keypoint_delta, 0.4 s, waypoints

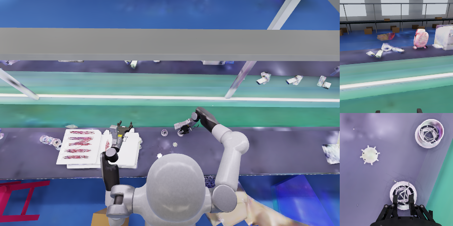R 127 1186 417, -39 91 -16, -38 0 93, 21. L -299 996 411, 12 28 95, 99 0 -13, 69. Camera 1224, 2 89 45, 100 -2 0

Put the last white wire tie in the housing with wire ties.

R500501499504500491497499510 L500500500
